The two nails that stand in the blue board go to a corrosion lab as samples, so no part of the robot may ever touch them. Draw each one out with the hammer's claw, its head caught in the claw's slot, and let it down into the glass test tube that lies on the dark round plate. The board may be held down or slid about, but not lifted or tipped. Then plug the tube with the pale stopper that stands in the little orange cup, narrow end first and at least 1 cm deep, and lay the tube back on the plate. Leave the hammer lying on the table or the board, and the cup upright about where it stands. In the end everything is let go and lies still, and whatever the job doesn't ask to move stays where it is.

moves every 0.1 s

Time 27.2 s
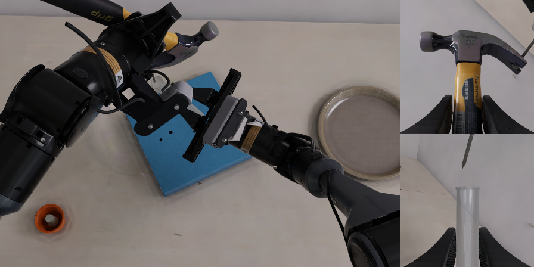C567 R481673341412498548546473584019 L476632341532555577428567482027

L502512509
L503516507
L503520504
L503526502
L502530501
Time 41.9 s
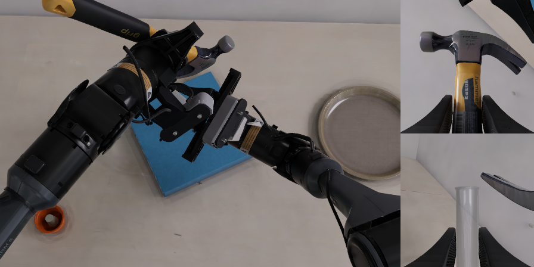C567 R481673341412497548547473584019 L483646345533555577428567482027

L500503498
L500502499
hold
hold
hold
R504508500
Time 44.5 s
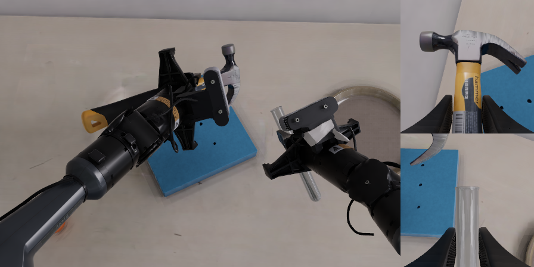C567 R530685329465570562588501548019 L493683347536562570526565429027

R500495498 L508538497482478470490
R500495498 L507538496482478469490
R500496498 L506539494481477469490
R500498499 L505539493481477470490
L504538493481478473490
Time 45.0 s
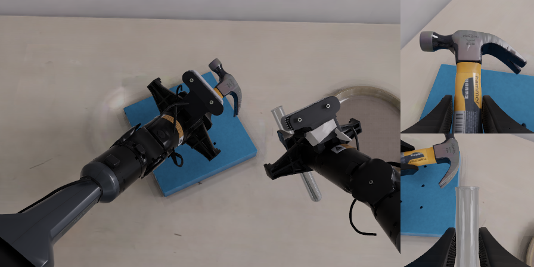C567 R530684329464569562587502548019 L495698345538565566568529433027

L503536493482479475490
L503532494487485481490
L502528495491490485490
L502522497495494491490
L501518498497497494490
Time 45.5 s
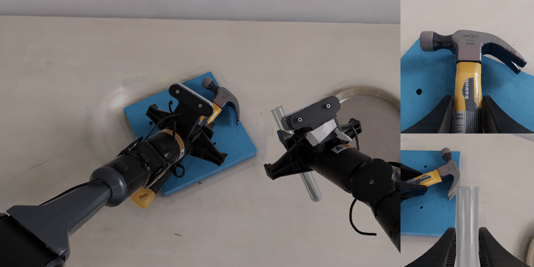C567 R530684329464569562587502549019 L497710343540567563581505442027

L500510499499498496490
L500505499499499497490
L499502498
hold
hold
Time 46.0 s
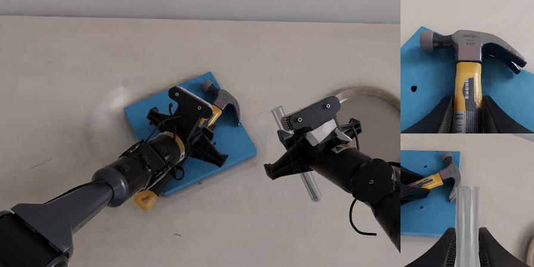C567 R530684329464569562587502549019 L497712343541567562582503443027

L499501498
hold
hold
hold
hold
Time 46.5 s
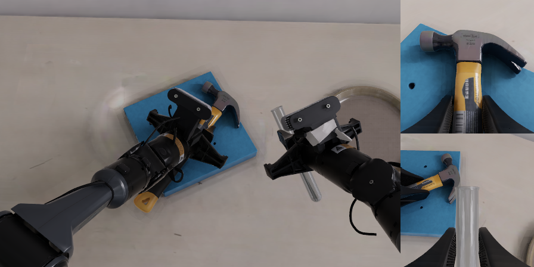C567 R530684329464569562587502549019 L497713342541567562582502443027

L500499500500499500516
L500499500500499500516
L500499500500500500513
L498505499
L497510498498499502500
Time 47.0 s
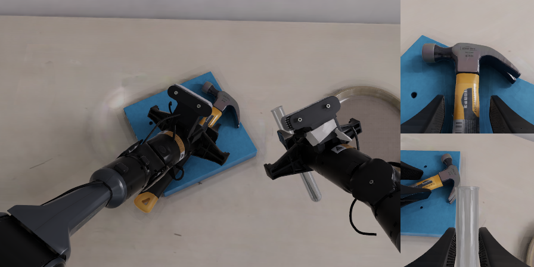C567 R530684329464569562587502549019 L498709343543564564582502443041

L497510498498499502500
L497510498498500502500
L497501498
L497493498500499501500
L496476497499499502500
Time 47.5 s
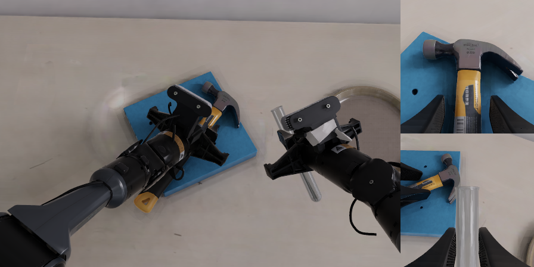C567 R530684329464569562587502549019 L497710343542565563582502443041

L496459497
L480465486498498503479
L465477475496497503479
L449495463494495504489
L437507458492493505500
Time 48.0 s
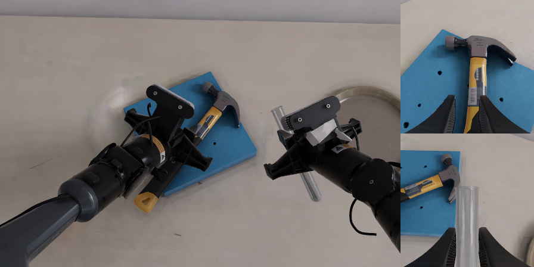C567 R530684329464569562587502549019 L486699334536569562584504446021

L434510457492492505500
L435507458494492504500
L437504459497492502500
L437504459499491500500
L438504459500490500500
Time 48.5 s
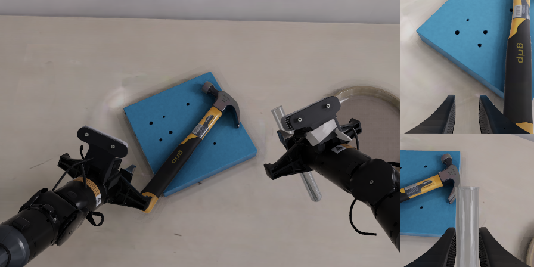C567 R530684329464569562587502549019 L459702316526576559590504456021

L438504459499489500500
L438505460500488501500
L438505459500486500500
L445505464501486499500
L452504468501486499500
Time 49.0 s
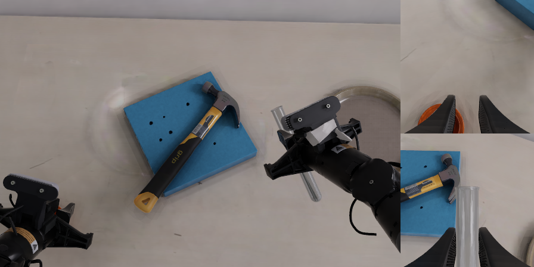C567 R530684329464569562587502549019 L434704299514577562596504473021

L466502478502489499500
L476501485502492499500
L487500493502496500500
L493499497
L497499499
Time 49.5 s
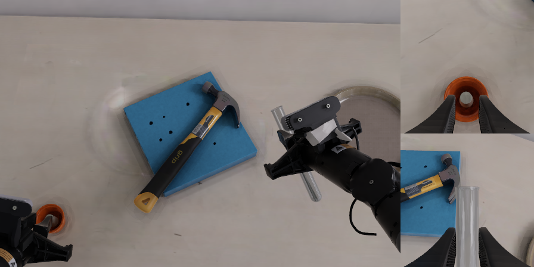C567 R530684329464569562587502549019 L427704295510577564598503481021

L498499499
L498500499
L498500499
hold
hold
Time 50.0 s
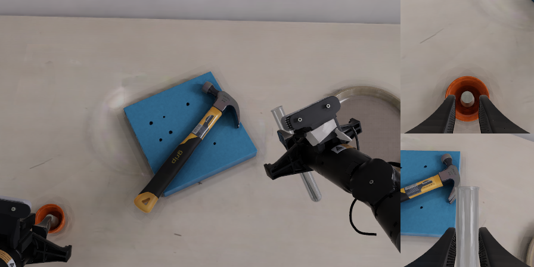C567 R530684329464569562587502549019 L426704294509576564598504481021

hold
hold
L500505503
L501510507
L502516509
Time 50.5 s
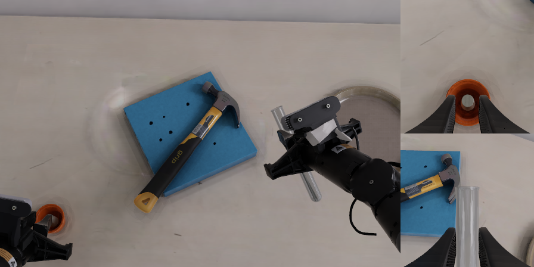C567 R530684329464569562587502549019 L426706296509575565598503482021

L502518508
L502517507
L502513505
L501511503
L501511501
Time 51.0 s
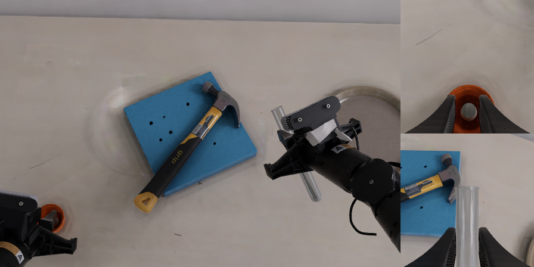C567 R530684329464569562587502549019 L427710298509575565598503482021

L501512500
L501513499
L501513498
L501510498
L501507498
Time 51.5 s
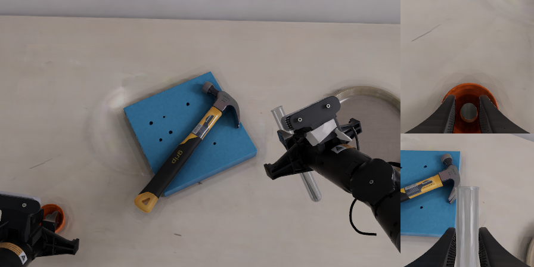C567 R530684329464569562587502549019 L427714299509575565598503482021

L502505498
L501505498
L501505498
L501505497
L501503498
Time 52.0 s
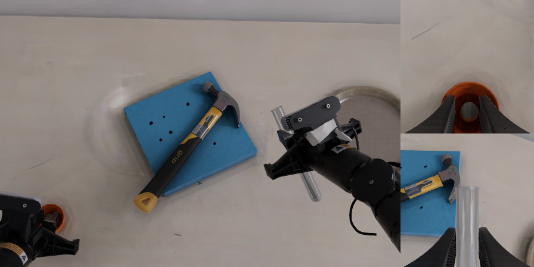C567 R530684329464569562587502549019 L427714299509576565598503482021

L501502499499500500495
L501501499499500500495
L501501500499501500492
L501500500500500500493
L500500500500500500494
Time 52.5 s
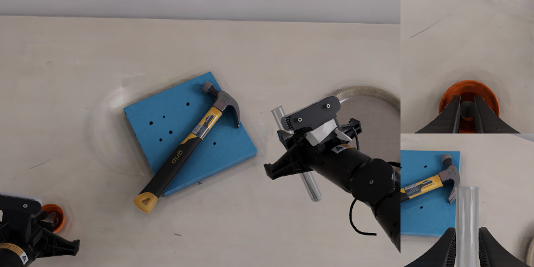C567 R530684329464569562587502549019 L427715298509576565598503482010

L500500500500501500495
L500500500500500500495
L500500500500500500495
L500500500500500500495
L500500500500500499495
L500500500500500500506
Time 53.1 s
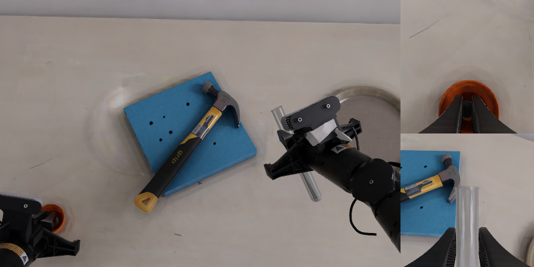C567 R530684329464569562587502549019 L427715298509576564598503482008

hold
hold
hold
L499492500
L500484500
L499473500499499500500
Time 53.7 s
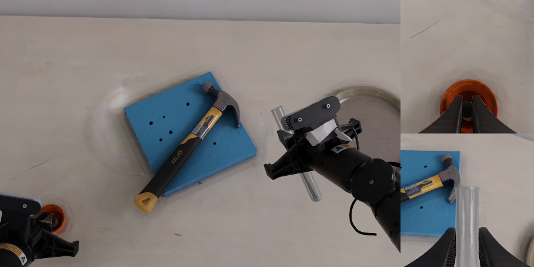C567 R530684329464569562587502549019 L427712298509576564598503482008

L498464501498499500500
L488474497488495502500
L477487492478491505500
L470499487468488505500
L467503484463486503500
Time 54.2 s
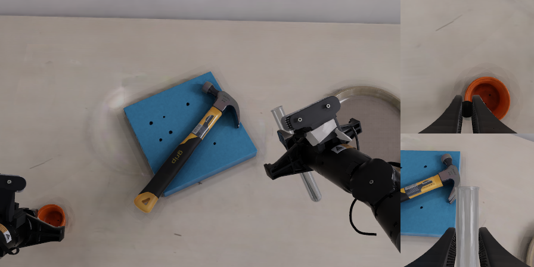C567 R530684329464569562587502549019 L420705297500590544599505491008

L470506484461487501500
L474508483461487499500
L482514485464491498500
L488519487467495497500
L493523490471498497500
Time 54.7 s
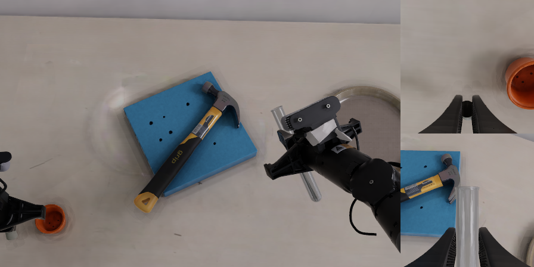C567 R530684329464569562587502549019 L411710294495600499600505503008

L496523492474499497500
L498517493480500498500
L499511495486500498500
L499504496492500499500
L500500497495500499500
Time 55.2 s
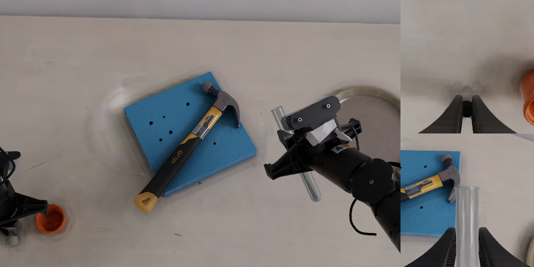C567 R530684329464569562587502549019 L410717293497597474600504503008

L500500497
L500500496
L500500496
L500500496
L500499497
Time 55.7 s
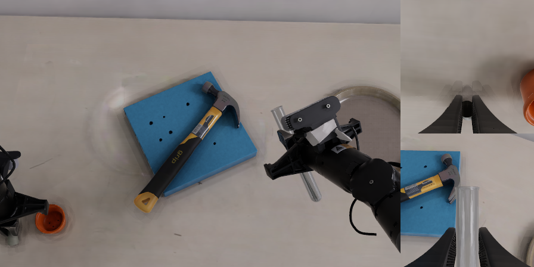C567 R530684329464569562587502549019 L410717293497596473600504503008

L500500497
L500500497
hold
hold
hold
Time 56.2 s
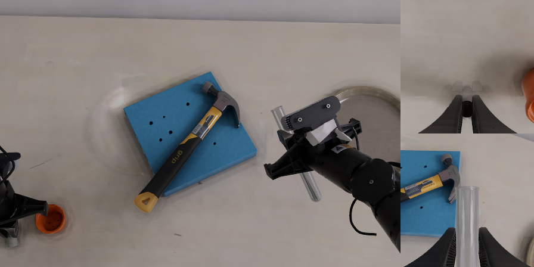C567 R530684329464569562587502549019 L410717292497596472600503503008

hold
hold
L500500500501500500525
L500500500501500500525
L500500500501500500514
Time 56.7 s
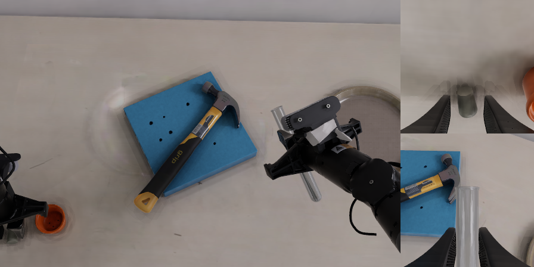C567 R530684329464569562587502549019 L410717292498596471600503503031

hold
L500499502
L500499502
L500499502
L500499501504500500500
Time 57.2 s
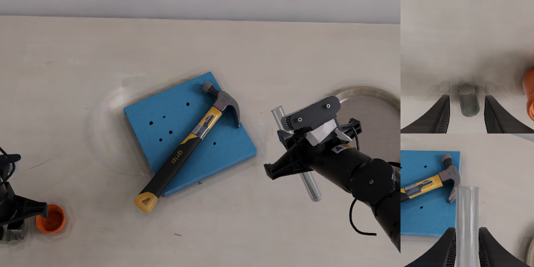C567 R530684329464569562587502549019 L410717292498596471600503503031

L500498501507499500500
L500497498515499500500
L501497495521499500500
L501497493528500501500
L500496494533500501500
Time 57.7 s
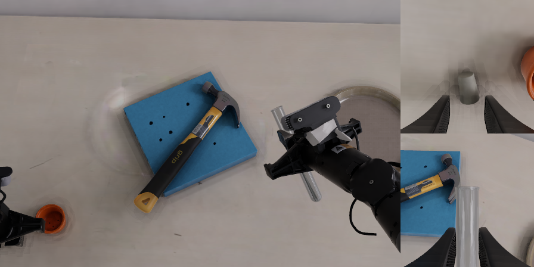C567 R530684329464569562587502549019 L410716288498600496600502504031

L500495496531500502500
L500495498527500502500
L500495501520500502500
L500496502514500502500
L500497504508500501500
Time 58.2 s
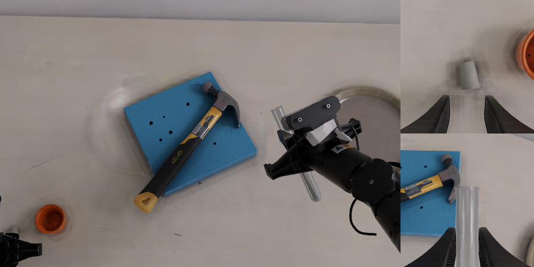C567 R530684329464569562587502549019 L410715285497597525600502505031

L500498504504500500500
L500498503
L501499503
L500499503
L500499502
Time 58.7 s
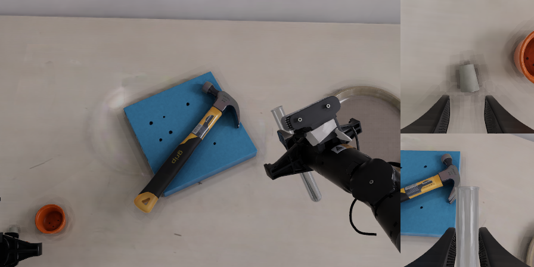C567 R530684329464569562587502549019 L410715286497596527600502505031

hold
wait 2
L501502502500497500500
L501503502500493500500
L501506503500489500500
L501509503499488500500
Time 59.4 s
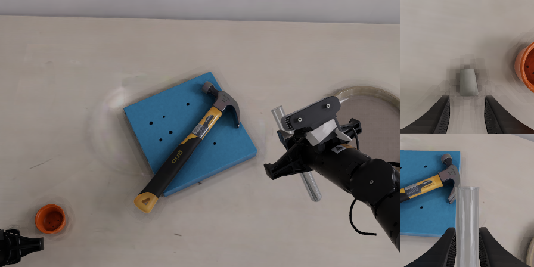C567 R530684329464569562587502549019 L410715287495596528599501514031

L502510503499489500500
L501511502499492500500
L501511501499496501500
L500510500
L500507499
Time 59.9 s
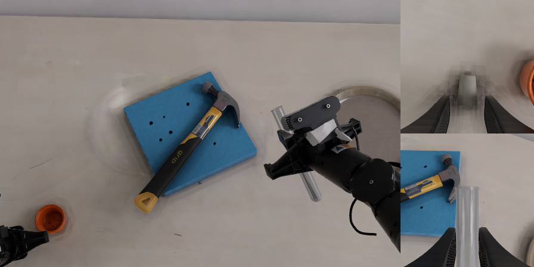C567 R530684329464569562587502549019 L411718288492596528597502523031

L500505498
L500504497
L501504497
L501504497499501500495
L500503498499500500495
